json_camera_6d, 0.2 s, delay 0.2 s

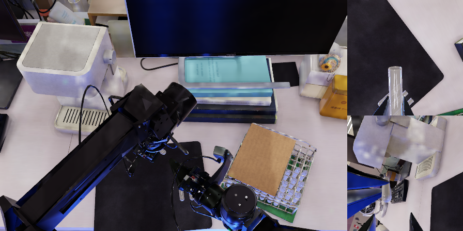R 5 112 761, -68 -55 48, 35 33 88, 30. L -50 66 773, -10 24 97, 55 -80 26, 10. Camera 866, -4 -54 -84
{"right": {"position": [0.005, 0.112, 0.761], "rotation": [0.641, -0.767, 0.034, 0.351, 0.333, 0.875], "gripper": 0.030}, "left": {"position": [-0.050, 0.066, 0.773], "rotation": [-0.830, -0.555, 0.056, 0.549, -0.796, 0.256], "gripper": 0.010}}

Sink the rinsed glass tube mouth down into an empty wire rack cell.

{"right": {"position": [-0.003, 0.103, 0.762], "rotation": [0.789, -0.605, 0.104, 0.194, 0.406, 0.893], "gripper": 0.031}, "left": {"position": [-0.051, 0.076, 0.774], "rotation": [-0.839, -0.539, 0.079, 0.534, -0.785, 0.314], "gripper": 0.005}}
